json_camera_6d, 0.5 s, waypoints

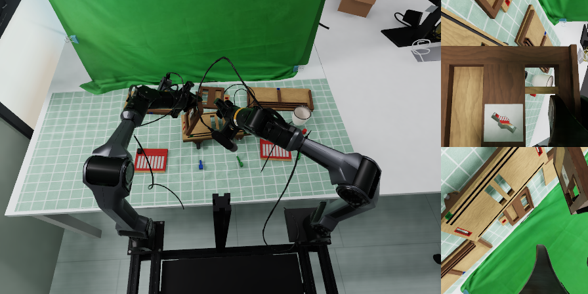R 16 -104 804, -33 -22 92, -72 -57 -39, 37. L -83 -165 903, 67 -10 73, 49 -68 -54, 14. Camera 951, 1 -48 -88
{"right": {"position": [0.016, -0.104, 0.804], "rotation": [-0.607, 0.794, -0.029, -0.723, -0.568, -0.393], "gripper": 0.037}, "left": {"position": [-0.083, -0.165, 0.903], "rotation": [-0.559, -0.721, 0.410, 0.485, -0.685, -0.544], "gripper": 0.014}}

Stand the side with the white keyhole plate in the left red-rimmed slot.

{"right": {"position": [-0.068, -0.073, 0.827], "rotation": [-0.348, 0.929, 0.128, -0.870, -0.270, -0.412], "gripper": 0.038}, "left": {"position": [-0.080, -0.168, 0.894], "rotation": [-0.551, -0.724, 0.415, 0.472, -0.681, -0.560], "gripper": 0.000}}
